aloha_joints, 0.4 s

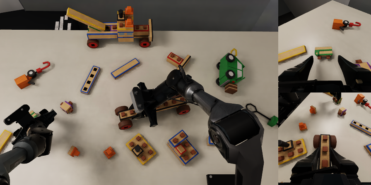R joints 27 123 -79 52 57 -111, 315 15 57, -16 62 -77, 96 27 1, 31. L joints -1 89 -23 -88 -33 44, 280 378 47, 49 48 -73, 70 -71 1, 77. Camera 9 5 865, 43 -1 -90, 0 -100 1
[-0.021, 1.561, -0.401, -1.539, -0.569, 0.773, 0.78, 0.465, 2.147, -1.379, 0.910, 0.996, -1.944, 0.31]

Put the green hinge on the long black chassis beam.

[-0.023, 1.563, -0.394, -1.522, -0.587, 0.760, 0.79, 0.466, 2.148, -1.365, 0.923, 0.973, -1.959, 0.19]
